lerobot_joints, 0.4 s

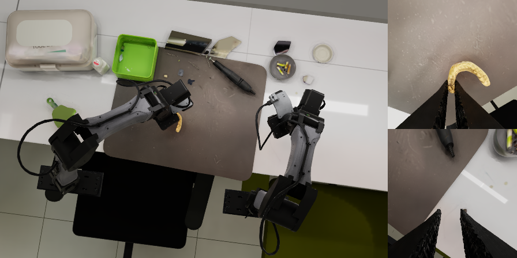R joints -16 87 55 -51 -18 -47, 276 -332 79, 18 27 -95, 54 -83 -13, 35. L joints -48 115 82 -54 3 2, 251 20 45, 0 -8 -100, -77 -64 5, 13. Camera 49 -103 1337, 13 2 -99, 13 -99 0
{"right_j1.pos": -15.7, "right_j2.pos": 86.9, "right_j3.pos": 54.5, "right_j4.pos": -50.9, "right_j5.pos": -18.1, "right_j6.pos": -47.0, "right_grip.pos": 38, "left_j1.pos": -48.2, "left_j2.pos": 114.8, "left_j3.pos": 82.2, "left_j4.pos": -53.8, "left_j5.pos": 3.0, "left_j6.pos": 1.7, "left_grip.pos": 14}

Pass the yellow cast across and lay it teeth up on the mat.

{"right_j1.pos": -15.8, "right_j2.pos": 94.6, "right_j3.pos": 57.5, "right_j4.pos": -51.7, "right_j5.pos": -6.4, "right_j6.pos": -56.2, "right_grip.pos": 38, "left_j1.pos": -48.4, "left_j2.pos": 116.6, "left_j3.pos": 81.0, "left_j4.pos": -54.8, "left_j5.pos": -0.1, "left_j6.pos": 0.8, "left_grip.pos": 0}
